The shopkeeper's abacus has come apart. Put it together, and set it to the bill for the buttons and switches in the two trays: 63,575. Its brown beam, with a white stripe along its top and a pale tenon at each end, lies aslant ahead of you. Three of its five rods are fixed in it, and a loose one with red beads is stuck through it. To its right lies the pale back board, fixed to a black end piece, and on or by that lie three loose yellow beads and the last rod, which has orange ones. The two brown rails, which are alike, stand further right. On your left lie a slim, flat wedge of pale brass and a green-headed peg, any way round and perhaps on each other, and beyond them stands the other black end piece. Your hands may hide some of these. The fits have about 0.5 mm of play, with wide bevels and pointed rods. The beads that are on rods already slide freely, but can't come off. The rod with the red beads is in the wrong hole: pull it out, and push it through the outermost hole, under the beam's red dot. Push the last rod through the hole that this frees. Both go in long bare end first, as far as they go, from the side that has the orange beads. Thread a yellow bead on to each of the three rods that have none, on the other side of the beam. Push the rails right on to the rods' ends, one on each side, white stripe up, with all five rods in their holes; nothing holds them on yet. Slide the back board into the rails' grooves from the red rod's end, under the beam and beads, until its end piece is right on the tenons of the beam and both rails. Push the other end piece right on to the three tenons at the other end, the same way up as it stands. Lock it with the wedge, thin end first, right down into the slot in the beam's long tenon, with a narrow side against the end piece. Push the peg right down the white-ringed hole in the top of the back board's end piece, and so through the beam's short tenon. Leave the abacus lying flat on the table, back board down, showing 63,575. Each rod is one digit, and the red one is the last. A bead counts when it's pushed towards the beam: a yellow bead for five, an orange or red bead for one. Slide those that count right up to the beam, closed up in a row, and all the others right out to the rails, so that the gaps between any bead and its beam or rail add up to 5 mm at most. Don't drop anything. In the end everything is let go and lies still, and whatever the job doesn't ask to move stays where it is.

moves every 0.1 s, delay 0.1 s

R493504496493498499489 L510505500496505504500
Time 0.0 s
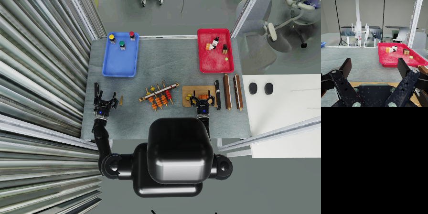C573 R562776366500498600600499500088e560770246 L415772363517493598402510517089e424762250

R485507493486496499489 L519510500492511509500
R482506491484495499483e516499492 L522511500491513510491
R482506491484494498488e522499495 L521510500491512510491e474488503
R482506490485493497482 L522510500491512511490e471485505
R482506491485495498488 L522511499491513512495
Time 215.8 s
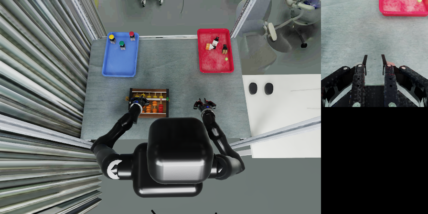C573 R564785351500567574600500500028e594760253 L466797364512568572401500516000e418755273

L502511503
L502511500
L502507499
L502502505
L502501510
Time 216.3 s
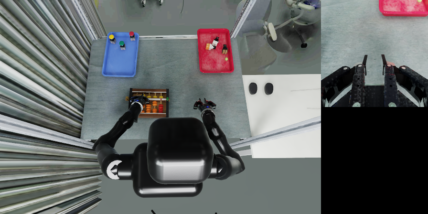C573 R564785351500567574600500500028e594760253 L466800365512568572401500516000e420755275

L502498513
L502498508
L501498503
L501498502
L501491500
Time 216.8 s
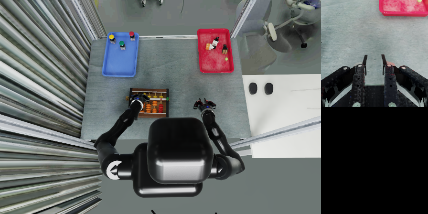C573 R564785351500567574600500500028e594760253 L466800368512568572401500516000e421754277

L501483498
L500487500
L499495501
hold
hold
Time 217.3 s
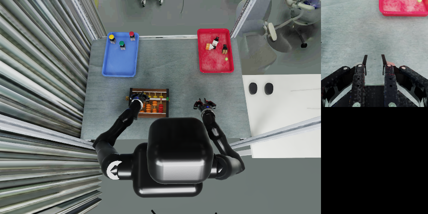C573 R564785351500567574600500500028e594760253 L467796367512568572401500517000e419754276

L491500488500499500500
L482500476500497500500
L482503476500497500500
L483503476500497500500
L480502473500496500500
L482503476499497500500
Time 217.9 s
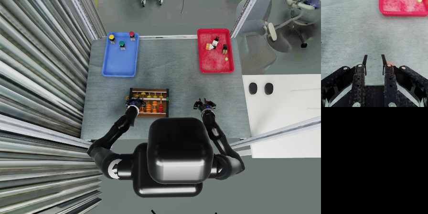C573 R564785351500567574600500500028e594760253 L458796356509567573401501511000e414754268

L491509488
L498513497
L500512499
L501507498
L501504493
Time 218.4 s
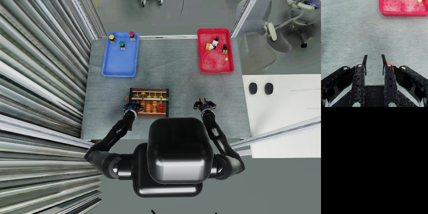C573 R564785351500567574600500500028e594760253 L455800353507568573400500510000e411754262

L502503488
L501502486
L500502485
L500502490
L500502495
